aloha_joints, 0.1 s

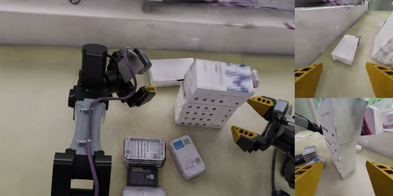R joints -15 125 55 62 -66 -5, 475 -205 103, 63 77 -6, 77 -63 -5, 92. L joints -5 152 119 -3 52 30, 620 37 58, 43 -83 -36, -89 -45 -2, 92. Camera 152 199 847, 44 -19 -88, -9 -98 16
[-0.094, 2.650, 2.084, -0.053, 0.900, 0.530, 0.99, -0.268, 2.183, 0.964, 1.077, -1.158, -0.081, 0.99]

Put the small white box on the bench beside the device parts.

[-0.071, 2.681, 2.172, -0.157, 0.894, 0.534, 1.00, -0.262, 2.129, 0.940, 1.037, -1.149, -0.114, 1.00]
